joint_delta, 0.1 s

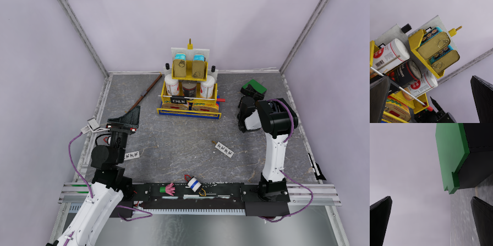R joints 8 128 50 68 37 96, 524 -305 70, 86 -49 -14, -13 6 -99, 83. L joints -16 20 11 27 -9 -58, 255 233 301, 95 -10 30, -31 -46 84, 84. Camera -108 16 857, 49 3 -87, 1 -100 -3

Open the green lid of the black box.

R481509519482476495501 L500500500500500500501
